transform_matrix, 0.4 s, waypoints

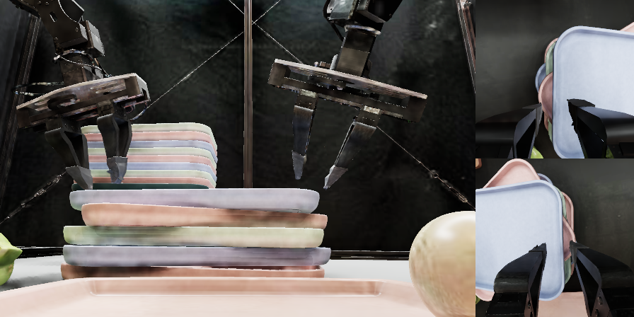R 21 -65 105, 45 26 -86, -14 -93 -35, 24. L 50 179 104, 17 -29 -94, -11 -96 28, 24. Camera -310 15 36, 97 1 26, 0 -100 1
right matrix: 0.884 -0.136 0.448 0.021 -0.272 -0.928 0.255 -0.065 0.381 -0.347 -0.857 0.105; gripper: 0.024
left matrix: 0.980 -0.108 0.166 0.050 -0.056 -0.955 -0.291 0.179 0.190 0.275 -0.942 0.104; gripper: 0.024

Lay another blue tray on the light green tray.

right matrix: 0.883 -0.140 0.448 0.021 -0.277 -0.926 0.257 -0.059 0.379 -0.351 -0.856 0.077
left matrix: 0.980 -0.110 0.164 0.049 -0.059 -0.955 -0.289 0.172 0.189 0.274 -0.943 0.076
